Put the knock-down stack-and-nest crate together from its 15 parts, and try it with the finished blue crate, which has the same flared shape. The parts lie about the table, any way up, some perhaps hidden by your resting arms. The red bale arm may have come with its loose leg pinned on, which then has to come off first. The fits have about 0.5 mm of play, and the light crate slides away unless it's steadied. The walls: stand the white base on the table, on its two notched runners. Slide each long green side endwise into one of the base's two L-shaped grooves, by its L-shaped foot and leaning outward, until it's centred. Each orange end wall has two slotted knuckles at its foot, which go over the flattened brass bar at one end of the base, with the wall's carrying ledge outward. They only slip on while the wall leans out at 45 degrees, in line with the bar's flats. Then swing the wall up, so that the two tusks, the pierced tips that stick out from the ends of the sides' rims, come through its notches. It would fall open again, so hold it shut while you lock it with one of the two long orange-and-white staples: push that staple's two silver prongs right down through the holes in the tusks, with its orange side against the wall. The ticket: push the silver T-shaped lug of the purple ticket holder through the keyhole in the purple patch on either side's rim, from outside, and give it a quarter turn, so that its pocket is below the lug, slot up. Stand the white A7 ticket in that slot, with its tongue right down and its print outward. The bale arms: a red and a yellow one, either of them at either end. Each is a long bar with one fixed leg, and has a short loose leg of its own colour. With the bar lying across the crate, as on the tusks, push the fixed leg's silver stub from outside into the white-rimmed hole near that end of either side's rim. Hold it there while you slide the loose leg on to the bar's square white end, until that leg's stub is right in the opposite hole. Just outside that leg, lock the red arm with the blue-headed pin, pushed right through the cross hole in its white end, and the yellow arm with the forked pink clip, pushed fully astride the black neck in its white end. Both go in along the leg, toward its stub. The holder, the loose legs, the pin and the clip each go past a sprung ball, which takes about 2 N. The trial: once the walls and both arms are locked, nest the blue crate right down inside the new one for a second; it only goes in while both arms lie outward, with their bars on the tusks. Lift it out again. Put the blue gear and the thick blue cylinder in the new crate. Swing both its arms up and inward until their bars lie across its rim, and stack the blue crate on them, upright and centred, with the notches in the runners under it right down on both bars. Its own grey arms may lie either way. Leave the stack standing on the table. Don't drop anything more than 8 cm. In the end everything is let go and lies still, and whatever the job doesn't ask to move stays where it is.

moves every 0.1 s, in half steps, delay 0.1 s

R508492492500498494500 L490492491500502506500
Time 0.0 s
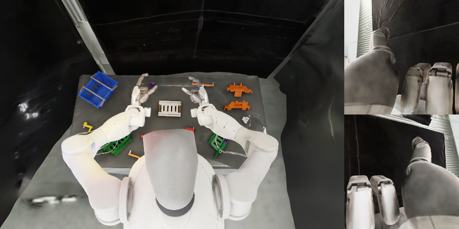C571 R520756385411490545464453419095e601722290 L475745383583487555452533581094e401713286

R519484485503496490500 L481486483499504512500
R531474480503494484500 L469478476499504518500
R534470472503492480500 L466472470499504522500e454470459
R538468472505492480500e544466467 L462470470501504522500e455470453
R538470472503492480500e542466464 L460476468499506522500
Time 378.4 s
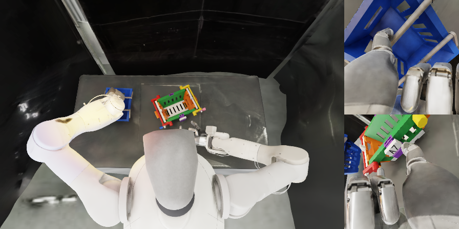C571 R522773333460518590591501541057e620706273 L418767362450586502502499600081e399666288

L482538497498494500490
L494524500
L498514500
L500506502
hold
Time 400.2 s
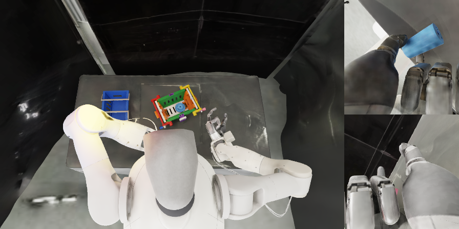C571 R568762347547488587588513454050e622712259 L484787292474597502597526499030e422674306

hold
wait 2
L503490512500498498490
L507482524500496496490
L513468547502490494490
L518456563502486494490
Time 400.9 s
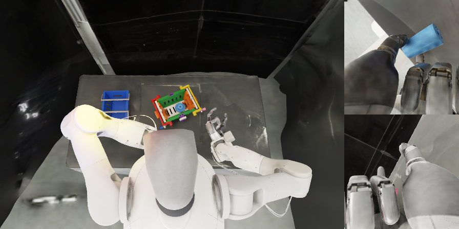C571 R568762347547488587588513454050e622712259 L485783298477597501597523503030e421672305

L523444580502484492490
L527434590503484490490
L526436594505482490490
L528442594505482490490
L528464596503482490490
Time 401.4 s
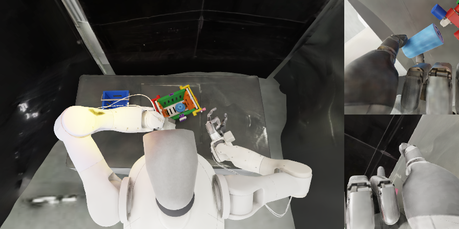C571 R568762347547488587588513454050e622712259 L492769319484599501597515518030e419667303

L528482598503480488490
L530498600503480488490
L534508606503480488490
L531514590503482490490
L526516574500484492490
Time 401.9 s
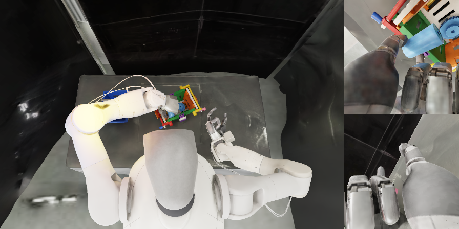C571 R568762347547488587588513454049e622712259 L500766350495600502592503539030e425673307

L517524549500490494490
L510530527500496496490
L505538512e523520509
L504546502e522520507
L502548500
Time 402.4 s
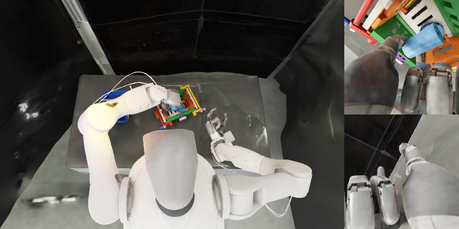C571 R568762347547488587588513454049e622712259 L503775358499600502590500543030e432682310

L500548500
L500548500
L502548498
L502540498
L500532500
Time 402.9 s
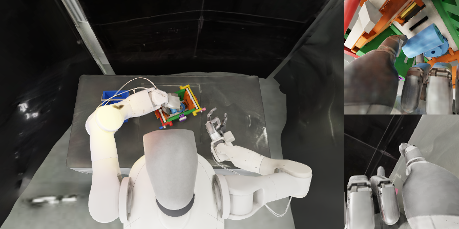C571 R568762347547488587588513454049e622712259 L503787358499600502590500543030e436689311

L500522500
L500514498
L500506500
hold
hold
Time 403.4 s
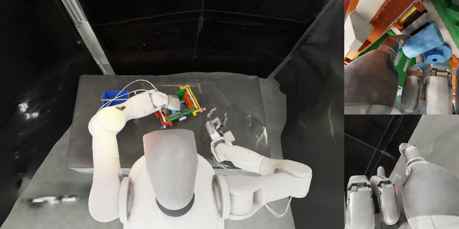C571 R568762347547488587588513454049e622712259 L503791358499600502590500543030e437692311

hold
L500500502500498500514
L500500500500498500509
L500500500500500500506
hold
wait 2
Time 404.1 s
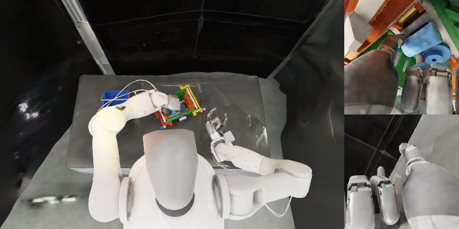C571 R568762347547488587588513454049e622712259 L503791358499600502590500543033e437692311

L500500500500500500509
L500500500500500500509
L500500500500500500505
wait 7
R496504500503496488500 L500486500
R492508502505492476500 L500470500
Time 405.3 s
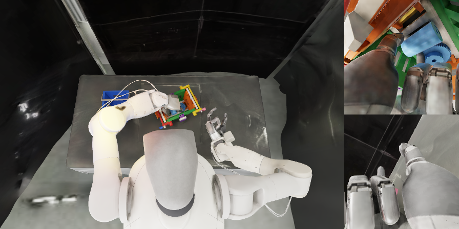C571 R567762347546486588589511455049e622712260 L503790358499600502590500543041e436691311

R490514503506488462500 L500458502
R486518503509484448500 L500452500
R484520505509482442500 L500448502
R484522505509482442500 L500450502
R484522505511480443500 L500450500
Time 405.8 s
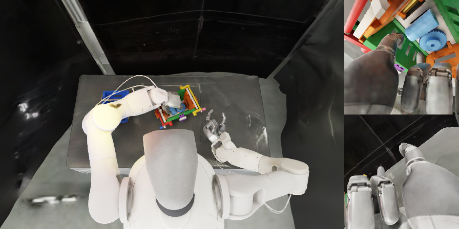C571 R563767348518461590590469469049e621714262 L503777358499600502590500543041e433683310

R482520505511480443500 L500450502
R484520505509482442500 L500460502
R484522505509482442500 L498470500
R484520507511482443500 L498480500
R484520507511480443500 L500488502
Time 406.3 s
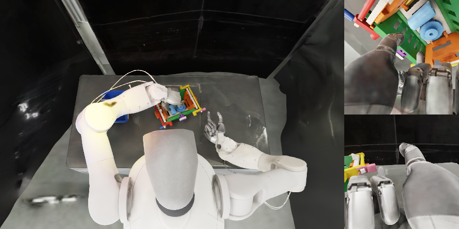C571 R559772349480453586568430478049e620714264 L503768358499600502590500543041e431677309

R484520505509480442500 L500494500
R484520505509482442500e500502498
R482514507509486454500e498506498
R478512505506490464500 Le508490500
R467502508503494480500 Le508490500
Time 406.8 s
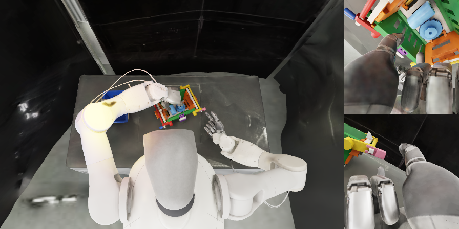C571 R553777350443467575526406478049e620714266 L503767358499600502590500544041e430676309

R459496512502498494500
R461494512
R465492510
R478496507
R488498503
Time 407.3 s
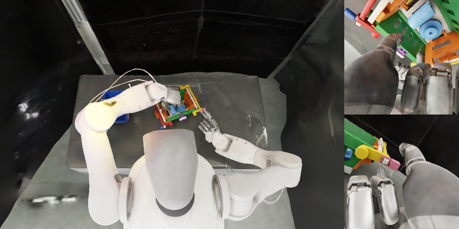C571 R545776353442468575523405478049e618717269 L503767358499600502590500543041e431675309

R494498502
hold
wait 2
R500488500502498492500
R500476500505498482500
R502484500505500488500
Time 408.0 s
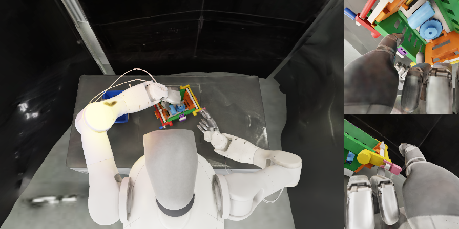C571 R544774353440470574519405477049e618716269 L503767358499600502590500543041e431675309

R496484498507498484500
R492478498512496473500
R496484500507498480500
R492486496507498480500
R486480493512496473500e503504488
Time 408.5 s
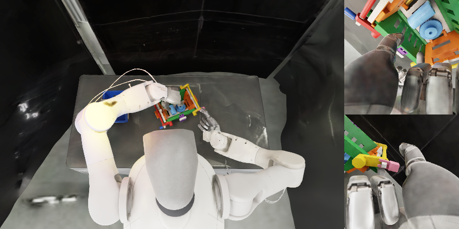C571 R542769352432477570500405469049e619714269 L503767358499600502590500543041e431675309

R490486495507498482500e503508486
R489494491505498484500
R483488491510498475500
R488490495507498482500
R486492495505498484500
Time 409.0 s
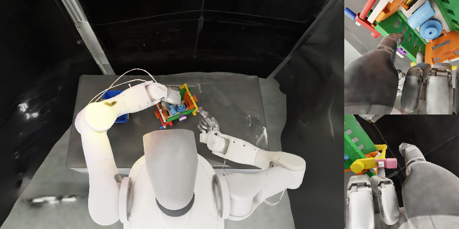C571 R538766351427485567483409462049e619715267 L503767358499600502590500543041e431675309

R483494491507498478500
R482494493507498482500e497516490
R484496493507498484500e497520488
R487502489505498484500
R486498493505498486500
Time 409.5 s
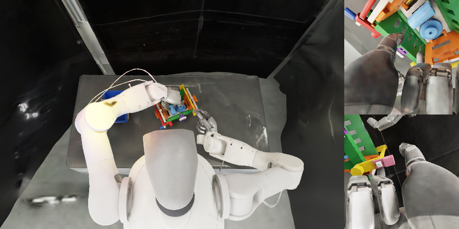C571 R534764349424494565468416456049e618717267 L503767358499600502590500543041e431675309

R486498495505498488500
R488500495505498488500
R490500495505498490500e495518490
R490500495505498490500e495520486
R490506491500500492500
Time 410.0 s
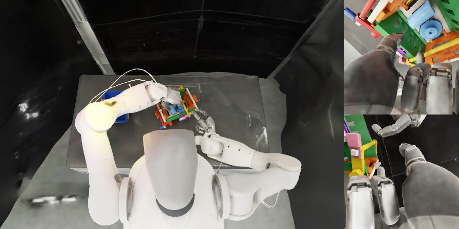C571 R531764348423500564460422451049e617720267 L503767358499600502590500543041e431675309

R490502495502500492500
R492502498502498492500
R494500498
R496500498502500496500e497514488
R494502498504500492500e495518486
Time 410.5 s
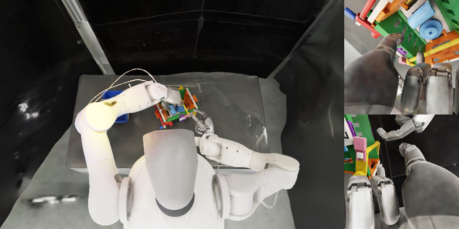C571 R530764347423503563456426449049e616721267 L503767358499600502590500543041e431675309

R492508494500500492500
R492504496502498494500
R492502496502498494500
R494502498502500492500
R494502498502500492500e494514492
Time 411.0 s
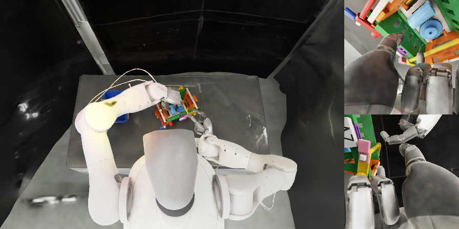C571 R528765346423507563451431447049e615724265 L503767358499600502590500543041e431675309

R492502498502498494500e495520482
R496504496
R500504498
hold
hold
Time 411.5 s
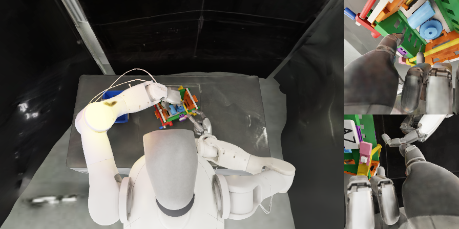C571 R527765345422508562450432446049e614727263 L503767358499600502590500543041e431675309

hold
hold
Re502494508
R508496492 L496498502496490494500
R519494483 L492496506491480487500
R527492478 L483492509483466477500
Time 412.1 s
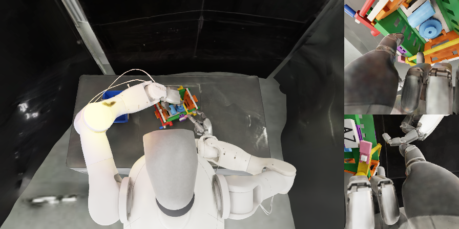C571 R529765344422508563449433446049e616725261 L502766358504600499587498550041e427676308

R532490474e520478465 L479490513478456469500
R527494480e516484469 L475492515476452466506
R519500481 L475492515476448466506
R511496489 L471496514474448468505
R506498494 L471500512472448470500
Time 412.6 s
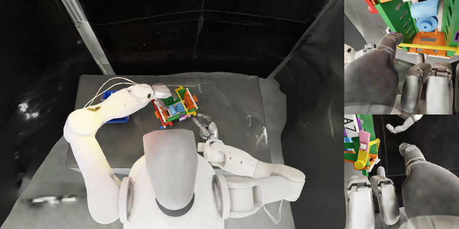C571 R535763339423508563449433446049e620721256 L497763362538591486552491585047e414684303

R504498498 L473502512472448472500
L473502512472448472500
L473502510470448472500
Re497510488 L473502510470448472500
Re497510488 L473502512472448472500
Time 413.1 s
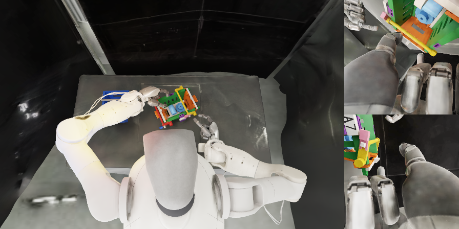C571 R536762339423508563449433446049e620720255 L490763366568572490503511599047e404691296

R498504496 L473504512472448472500
L473504512470450472500
L473502510467450474500
L473502510466452474500
L473502510464454474500
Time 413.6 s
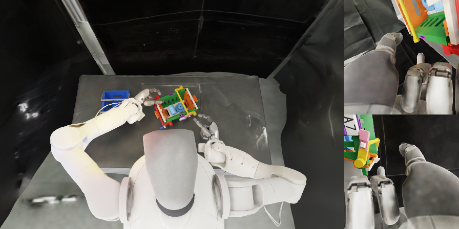C571 R536763338422508563449432446049e620721254 L483763369585551510464544582047e399697290

L471502510461452476500
L471500510461452476500
L471500510461454476500
Re497508490 L471502510461454476500
Re497510488 L473502510462454474500
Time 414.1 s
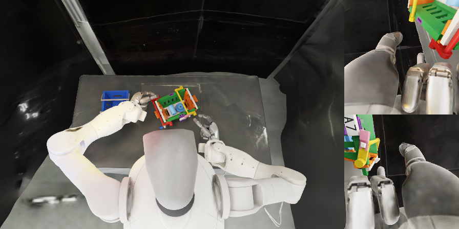C571 R536763339422508563449433446049e620721253 L475763373586538533450578537048e396700287

L473502510462454474500
L471512512461456476500
L471520512462456474500
L473532508462460472500
L473542508462462472500e510506509
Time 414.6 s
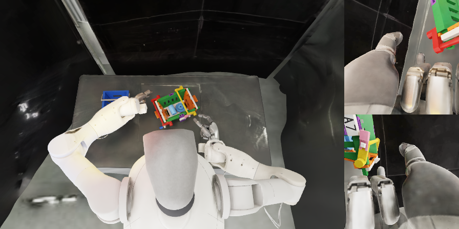C571 R535763338422508563449432446049e619722252 L468766376577534554466593490048e397703286

L484536505469470478500e511498515
L496522504479480485500
L516516495487488491500
L533510488494496498500
L535504486
